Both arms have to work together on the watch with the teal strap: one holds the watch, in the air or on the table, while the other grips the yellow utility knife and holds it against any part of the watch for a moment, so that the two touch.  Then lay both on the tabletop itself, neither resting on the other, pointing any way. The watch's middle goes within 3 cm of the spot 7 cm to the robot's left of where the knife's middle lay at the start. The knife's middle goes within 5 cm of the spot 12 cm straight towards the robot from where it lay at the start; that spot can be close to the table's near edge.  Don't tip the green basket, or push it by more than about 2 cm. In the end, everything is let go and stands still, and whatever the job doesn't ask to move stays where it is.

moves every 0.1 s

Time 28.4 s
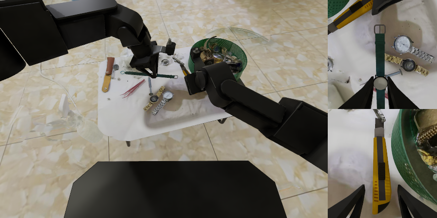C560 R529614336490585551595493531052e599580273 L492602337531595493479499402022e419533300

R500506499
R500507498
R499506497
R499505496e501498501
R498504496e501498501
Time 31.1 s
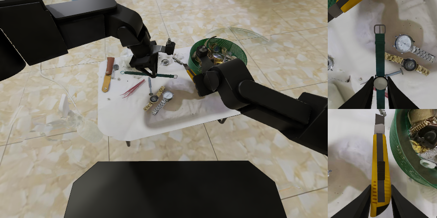C560 R533605328487586549592492539030e608573274 L492602337531595493480499402022e420533300

R497463492502487502490 L511500501500502500490
R500467493503489502490 L512499501
R504474494503487503490 L514500502
R505481492503483503490e528473492 L516500503
R508487495503490502490e521477495 L513500501500502500490
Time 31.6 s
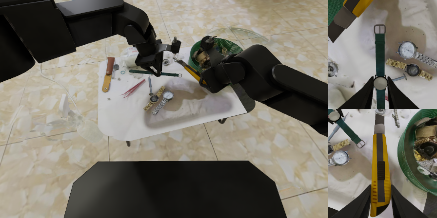C560 R535596325474585545581494558030e617564273 L497602339531595493478500402022e424533302

R508492497503491500490 L513499501
R500499492502488502490 L511500502
R504502492501489501490 L513501502
R507502494501494500490 L511501500
R504503495500494501490 L510500500500502500490
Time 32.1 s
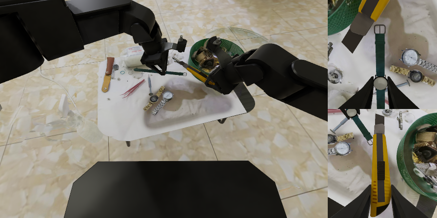C560 R537595324467583544571492570030e623558270 L500602340531595493478500403022e427533303

R502504494500492501490 L510500501
R507505496500494500490 L510500502
R507505498500496500490 L509500500
R504504497499496501490 L508501500
R502503498 L506501500
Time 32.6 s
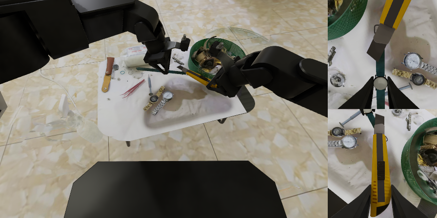C560 R538596322460583539562493578030e627555267 L503601341532595492477500403022e430533304

R502502499 L505501499
L504500498
L503500498
L503500498
L503500498
L503500498
L503500498
L504500498
L503500498
L503500498
L501501499
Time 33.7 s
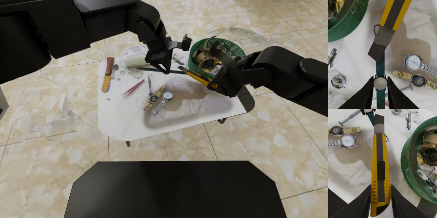C560 R538596322460583539562493578030e627555267 L504601341532595492477500403022e431532305

hold
R500503500
R500506500
R501508499
R501512498
R502514499
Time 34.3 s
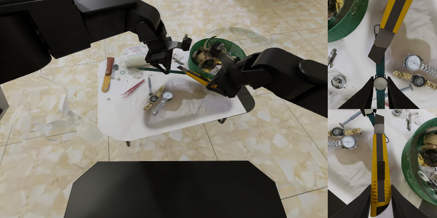C560 R538597322459582540562494578030e627555266 L504601341532595492476500403022e431533305

R502512499
R501511499
R500512498
R500514497
R499515497
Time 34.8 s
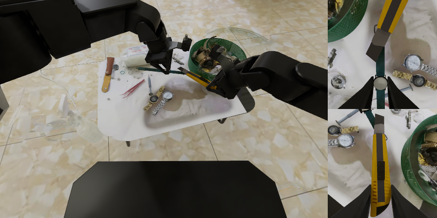C560 R538599323459581541563493578030e627556266 L504601341531595492476500403022e431533305

R499514497
R500515497
R499517496
R500500500500500500490 L500500500
R500500500
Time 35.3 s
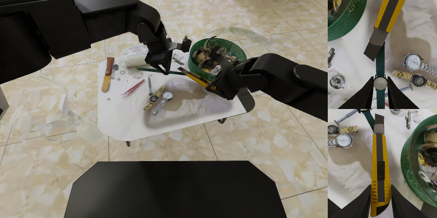C560 R539600323458581542563493577030e627556266 L503602340531595492476500403022e431533305

hold
hold
R500502499
R500503499
R500503499
R500503499
R500502499
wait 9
R500491499500498500490 L501505500500501501490
R501481497500496500490 L502510500500503501490
R504482494500490499490 L508510499500508501490
R507483494502485499490 L512511496500512503490
R508490493501483498490 L514510496500512503490
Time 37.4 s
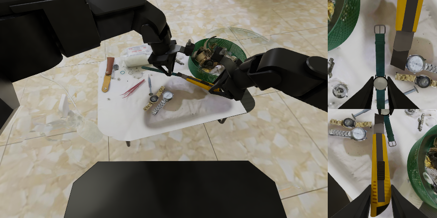C560 R539598319454583533550494586030e630552265 L506604341529595490465501406022e436533306

R511497494500484498490 L514508497500512503490
R511504495500485498490 L511508499501512503490
R513508494500485497490 L512509500501512503490
R510518496500487497490 L512513498500510502490
R509523500501491497490 L510519498500507502490
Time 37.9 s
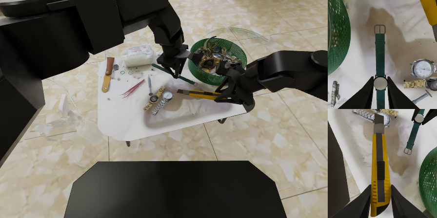C560 R543602313450585516520493598030e632547264 L513608340523596487444502417022e449534308

R507522500500495498490 L505520496499505502490
R501519500 L501518496499502502490e512498501
R499518500 L499514498e509494501
R497519497e495514499 L493513499500502504490
R494516495e495514499 L495507503
